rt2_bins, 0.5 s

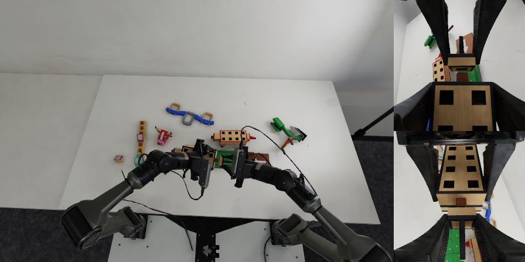R 203 -49 252, 42 74 -52, 84 -11 53, 31. L 212 -1 248, 30 -71 -64, -83 12 -54, 63. Camera -81 34 996, 48 3 -88, 4 -100 -1

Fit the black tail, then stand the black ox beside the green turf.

0 128 129 128 128 128 128 255 128 128 128 128 128 128 199
